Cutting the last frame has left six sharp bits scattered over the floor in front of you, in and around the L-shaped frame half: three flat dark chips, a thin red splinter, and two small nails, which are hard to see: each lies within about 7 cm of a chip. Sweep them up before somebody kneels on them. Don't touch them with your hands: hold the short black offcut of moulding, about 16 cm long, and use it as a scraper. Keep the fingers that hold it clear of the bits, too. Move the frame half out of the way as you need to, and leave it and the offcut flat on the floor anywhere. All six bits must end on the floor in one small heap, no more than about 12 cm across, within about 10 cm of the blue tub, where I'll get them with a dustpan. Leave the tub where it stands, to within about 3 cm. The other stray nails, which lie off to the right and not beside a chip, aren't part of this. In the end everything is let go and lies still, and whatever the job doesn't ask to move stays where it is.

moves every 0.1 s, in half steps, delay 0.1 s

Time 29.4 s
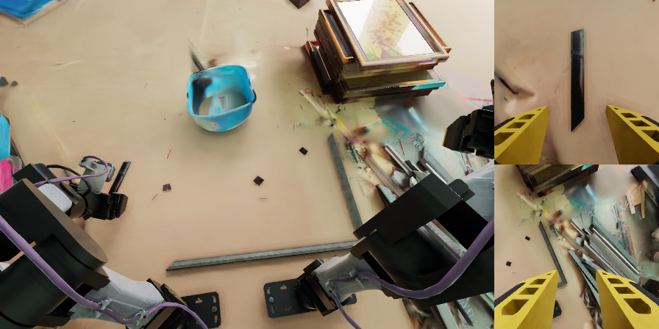C561 R602602318512589544596501472045 L408666317498587549598512483074

L498514502
L498514502
L500514502
L500518498
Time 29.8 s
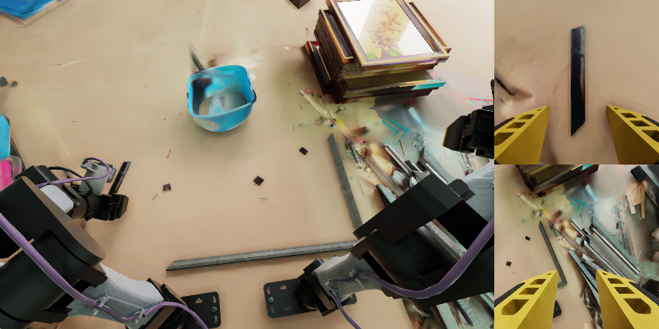C561 R602602318512589544596501472045 L407668317497587549598513483074

L500500500500500500500
L500500500500500500500
hold
hold
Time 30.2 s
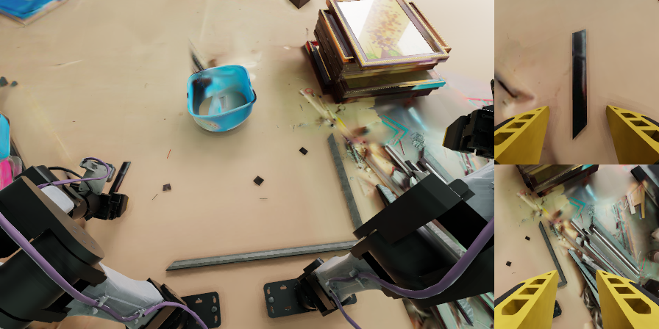C561 R602602318512589544596501472045 L407668318497586551598514483074

L500500498498500500460
L500500498498500500460
L500502498498500500460
L500500498498500500466
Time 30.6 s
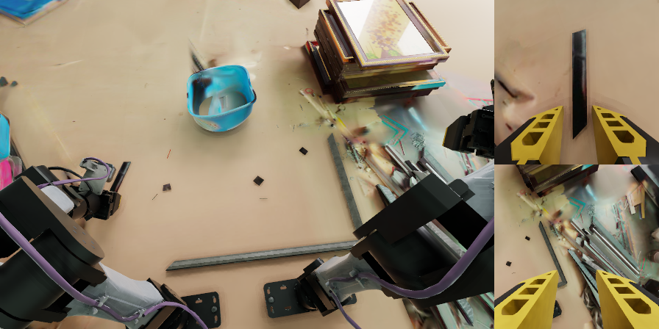C561 R602602318512589544596501472045 L407668318497586551598514483029

L500500498498500500476
L501504496
L501504494
L501504494
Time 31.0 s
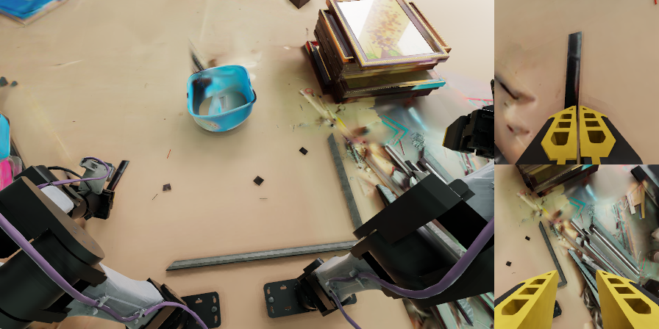C561 R602602318512589544596501472045 L407667319498585552597514482000

L501504494
L501474494
L501444494
L508428489496492499500
L512412488499486504500
L524426480499472506500
L538450470497458504500
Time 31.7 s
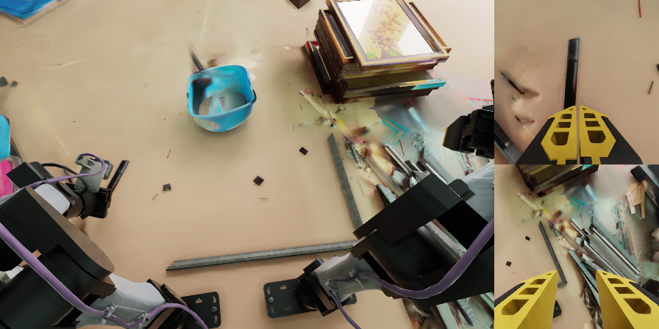C561 R602602318512589544596501472045 L409660317496585552598514485000

L558480458494450499500
L559492452494442497500
L549488456498438502500
L540484460499434504500
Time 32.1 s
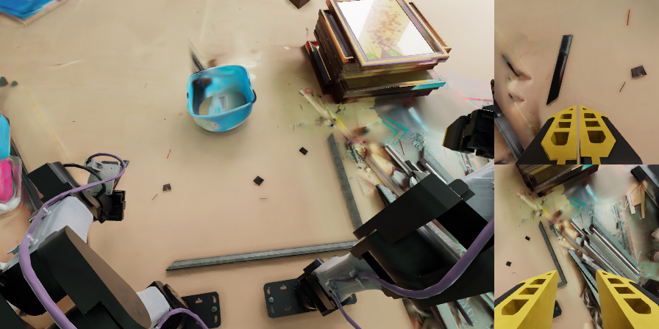C561 R602602318512589544596501472045 L419658311488587548599512503000

L538484460501432506500
L536486456501432504500
L538488448499430504500
L539490444497428504500
